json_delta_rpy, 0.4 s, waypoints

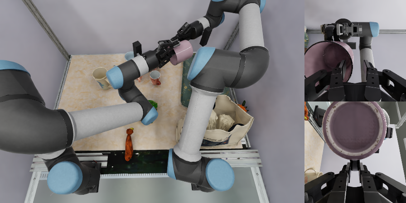R 565 -152 372, -56 83 0, 0 0 100, 15. L 479 -145 418, 54 -84 -3, 2 -3 100, 34. Camera -7 -45 909, 44 0 -90, -2 -100 -1

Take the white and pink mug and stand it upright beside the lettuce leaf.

{"right": {"position": {"x": 0.1, "y": 0.0, "z": 0.0}, "rotation": {"roll": -0.1, "pitch": -0.1, "yaw": 0.0}, "grip": 0.00}, "left": {"position": {"x": 9.6, "y": -6.5, "z": -4.4}, "rotation": {"roll": -0.1, "pitch": -0.1, "yaw": -7.3}, "grip": 0.41}}
